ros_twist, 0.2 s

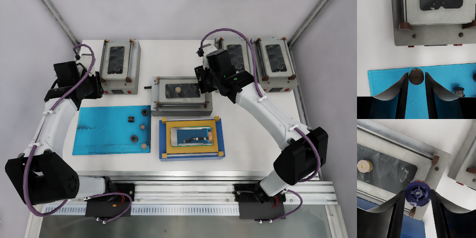R 418 -80 163, 61 27 -74, 40 -92 -1, 38. L 400 359 141, 66 -2 -75, -3 -100 0, 22. Camera 20 24 844, 34 0 -94, 0 -100 0

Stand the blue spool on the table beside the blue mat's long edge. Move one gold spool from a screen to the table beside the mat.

right_twist: {linear: {x: -0.098, y: 0.110, z: 0.002}, angular: {x: 0.00, y: 0.02, z: 0.30}}
right_gripper: {position: 0.000}
left_twist: {linear: {x: -0.095, y: 0.028, z: -0.029}, angular: {x: 0.00, y: 0.00, z: -0.07}}
left_gripper: {position: 0.000}
